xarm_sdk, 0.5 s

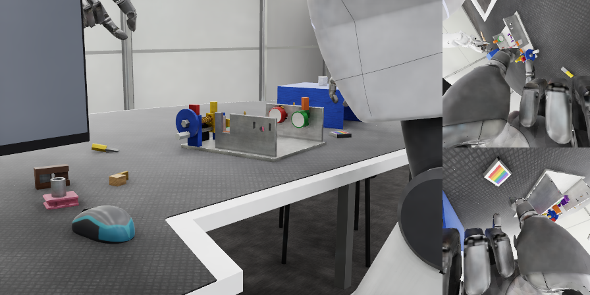R 326 -310 89, 18 28 -94, -92 38 -7, 31, tips -52 -77 196, -49 -115 196, -28 -79 94, -8 -80 88, 11 -86 81. L 413 305 264, -43 -50 -75, 87 0 -50, 17, tips -47 85 188, -46 111 189, -26 85 90, -5 87 85, 13 92 75. Camera -397 926 251, 67 -72 -20, -73 -68 0
right.set_servo_cartesian([326.3, -310.0, 89.3, -176.0, 18.9, -111.0])
right.set_gripper_position(270)
right.move_thumb(-52.3, -76.7, 196.2)
right.move_index(-49.2, -114.9, 196.0)
right.move_middle(-28.1, -78.8, 94.2)
right.move_ring(-7.5, -80.3, 88.3)
right.move_little(11.3, -86.3, 80.9)
left.set_servo_cartesian([413.1, 304.7, 263.5, -146.5, 25.6, 106.1])
left.set_gripper_position(151)
left.move_thumb(-46.8, 85.3, 188.2)
left.move_index(-45.7, 111.4, 189.0)
left.move_middle(-26.5, 84.6, 90.3)
left.move_ring(-5.0, 87.1, 84.7)
left.move_little(12.7, 92.3, 75.1)

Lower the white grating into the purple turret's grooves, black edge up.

right.set_servo_cartesian([306.5, -311.0, 78.0, -180.1, 20.3, -119.5])
right.set_gripper_position(291)
right.move_thumb(-52.0, -77.3, 196.0)
right.move_index(-49.0, -114.3, 195.8)
right.move_middle(-28.1, -78.7, 94.4)
left.set_servo_cartesian([413.3, 304.5, 263.4, -146.6, 25.5, 106.1])
left.set_gripper_position(168)
left.move_thumb(-46.9, 85.4, 188.2)
left.move_index(-45.5, 110.9, 188.9)
